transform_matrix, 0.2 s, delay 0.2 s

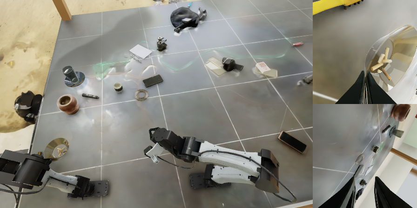R 199 -39 303, 65 50 -57, 20 62 76, 30. L 151 531 140, 50 -23 -83, 79 -27 55, 4. Camera -121 -50 1047, 54 -2 -84, -7 -100 -2
right matrix: -0.732 0.197 0.652 0.199 0.608 0.620 0.495 -0.039 -0.307 0.759 -0.574 0.303; gripper: 0.030
left matrix: 0.353 0.790 0.501 0.151 0.935 -0.271 -0.231 0.531 -0.047 0.550 -0.834 0.140; gripper: 0.004

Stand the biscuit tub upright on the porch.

right matrix: -0.732 0.197 0.653 0.199 0.608 0.620 0.495 -0.039 -0.307 0.759 -0.574 0.303
left matrix: 0.372 0.766 0.524 0.156 0.928 -0.292 -0.232 0.529 -0.025 0.573 -0.820 0.133; gripper: 0.000
